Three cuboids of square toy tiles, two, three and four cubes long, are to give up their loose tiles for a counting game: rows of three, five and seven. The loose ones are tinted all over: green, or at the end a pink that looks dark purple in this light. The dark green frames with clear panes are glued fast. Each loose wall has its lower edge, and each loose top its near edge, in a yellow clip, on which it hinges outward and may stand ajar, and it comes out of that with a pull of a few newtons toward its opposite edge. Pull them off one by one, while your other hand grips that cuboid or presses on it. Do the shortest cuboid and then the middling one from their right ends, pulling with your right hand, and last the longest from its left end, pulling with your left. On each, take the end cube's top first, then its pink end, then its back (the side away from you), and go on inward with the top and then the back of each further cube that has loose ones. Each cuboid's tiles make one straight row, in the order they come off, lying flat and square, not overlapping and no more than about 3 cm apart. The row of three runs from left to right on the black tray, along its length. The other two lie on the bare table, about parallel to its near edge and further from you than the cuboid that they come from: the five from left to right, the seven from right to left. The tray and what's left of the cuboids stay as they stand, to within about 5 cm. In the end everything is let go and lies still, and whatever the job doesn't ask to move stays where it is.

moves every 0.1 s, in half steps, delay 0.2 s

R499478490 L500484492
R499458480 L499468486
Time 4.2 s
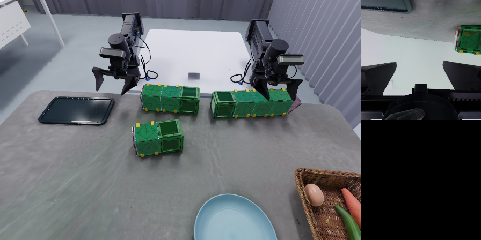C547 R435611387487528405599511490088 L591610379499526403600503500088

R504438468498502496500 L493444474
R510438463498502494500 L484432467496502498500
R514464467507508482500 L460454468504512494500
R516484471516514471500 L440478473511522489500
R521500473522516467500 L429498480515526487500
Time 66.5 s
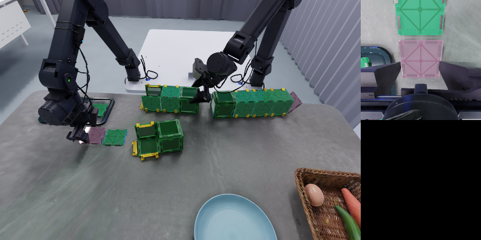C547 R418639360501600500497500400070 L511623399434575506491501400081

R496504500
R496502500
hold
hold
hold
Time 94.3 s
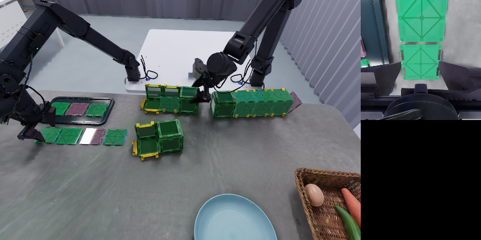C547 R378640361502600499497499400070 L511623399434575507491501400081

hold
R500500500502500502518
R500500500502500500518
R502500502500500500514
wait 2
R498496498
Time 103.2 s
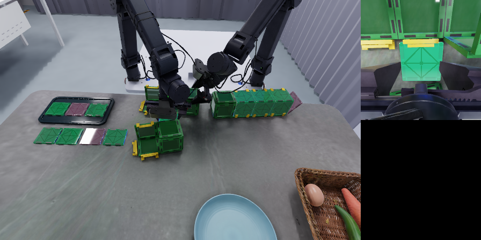C547 R488639378500600496600499491071 L511623397434575503493498400081

R497442482492500500490 L499500512506502502490
R498422498
R480408505500504502490 L499498488
R464400504500510502490 L499498490
R434414499502520502490 L499500490
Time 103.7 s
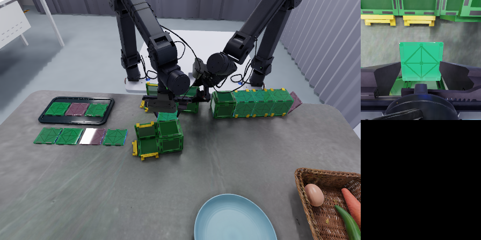C547 R488628374500600491600499491071 L511623401434575509489502401081

R414430499504528502490 L499500490
R410462499504528502490 L500500492
R418482496502526502490 L500500492
R424496496502526500490 L500500494
R450498499502516500490 L500500496
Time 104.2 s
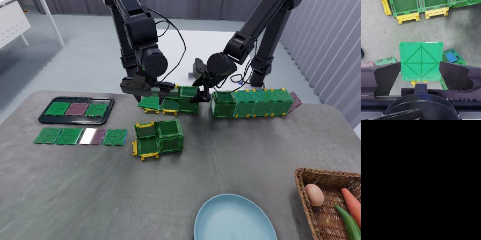C547 R472612373499600492596499473071 L511623400434574508491502400081

R450496497500516500490
R440494495500520500490
R424494494502524500490
R450496497502516500490
R452498499500514498490
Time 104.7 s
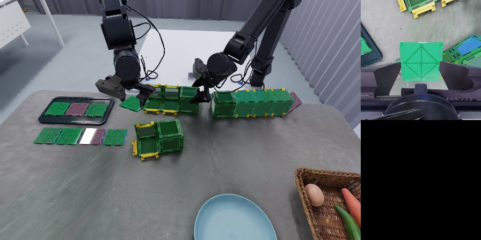C547 R457612371497600494590500456071 L511623400434574507491501400081

R440498495500518498490
R423500492500524500490
R452500495500514500490
R456504492500512500490
R441510491500518498490
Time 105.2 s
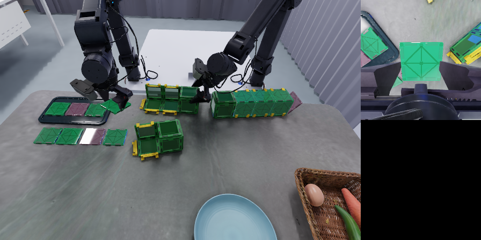C547 R443613371497600496582500443071 L511623400434574507491501400081

R425514488500524498490
R451508491498514500490
R455508490498512500490
R443510491498518498490
R425516490500524498490
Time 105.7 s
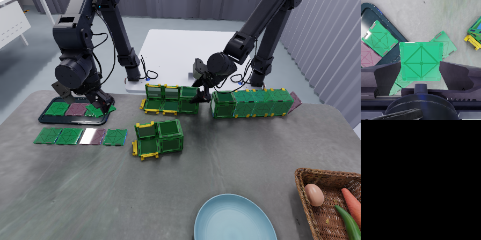C547 R430616370497600497572500431071 L511623399434575507491501400081

R451508491500514500490
R455508490498512498490
R441510489498518498490
R423514488500524498490
R452508493500516500490
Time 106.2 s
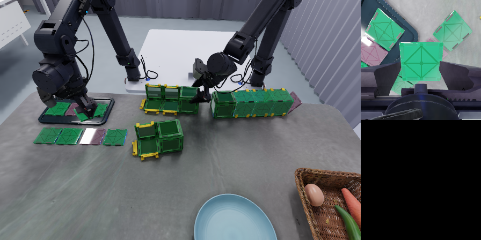C547 R416619368497600498561500421071 L511623399434575507491501400081

R456508492500514500490
R443510491500518498490
R425516492500524498490
R452510495500518498490
R456508492500516498490
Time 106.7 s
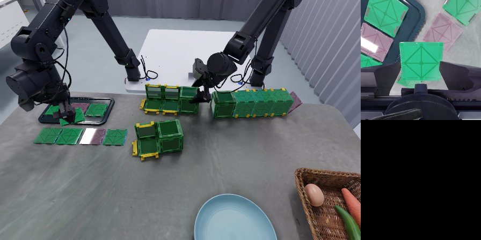C547 R401623366498600499548500412071 L511623399434575507491501400081

R443510491500520498490
R428516494500524498490
R452512499502518498490
R456510494502516498490
R445512491500520498490
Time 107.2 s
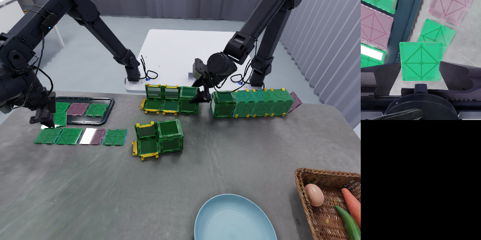C547 R388626365498600499534500406071 L511623399434575507491501400081

R428516494500524498490
R452512501502518498490
R456512498502518496490
R448512493500520496490
R432516496500524496490
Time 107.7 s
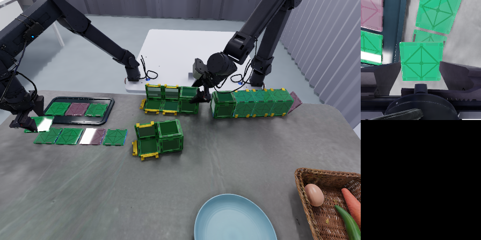C547 R373629363499600499518499402071 L511623399434575507491501400081

R452512503502518498490
R466516502502514498490
R472516493502512498490
R468520498502514496490
R472518503502512496490
